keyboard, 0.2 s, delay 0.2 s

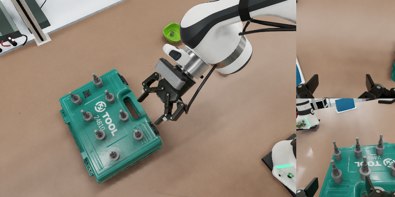R 4 622 251, -66 55 -51, -55 10 83, 90. L -647 289 59, 6 100 2, 79 -6 61, 90. Camera 810, 1 90 43, 100 -1 0

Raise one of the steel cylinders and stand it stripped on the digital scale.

R> d7 f10 s6 i2
